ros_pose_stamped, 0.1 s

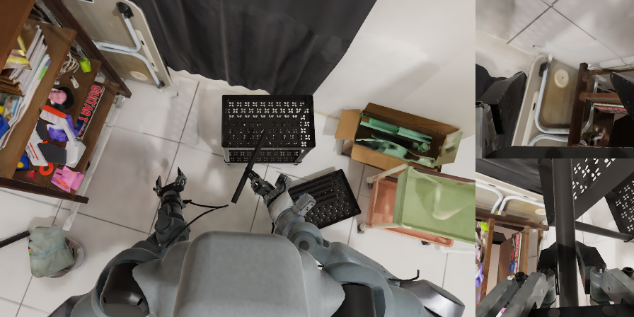R 309 -16 372, 70 53 -48, -9 -60 -79, 17. L 314 274 209, 74 24 -64, -44 88 -19, 77. Camera 108 9 1445, 22 1 -98, 6 -100 0
right_pose: {position: {x: 0.3087, y: -0.0157, z: 0.3717}, orientation: {x: -0.836, y: 0.206, z: -0.319, w: 0.395}}
right_gripper: {position: 0.0173}
left_pose: {position: {x: 0.3135, y: 0.2742, z: 0.2091}, orientation: {x: -0.249, y: 0.869, z: 0.013, w: 0.427}}
left_gripper: {position: 0.0773}

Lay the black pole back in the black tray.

right_pose: {position: {x: 0.2871, y: -0.0404, z: 0.3575}, orientation: {x: -0.841, y: 0.229, z: -0.327, w: 0.365}}
right_gripper: {position: 0.0000}
left_pose: {position: {x: 0.3128, y: 0.2936, z: 0.1879}, orientation: {x: -0.273, y: 0.864, z: 0.042, w: 0.422}}
left_gripper: {position: 0.0786}
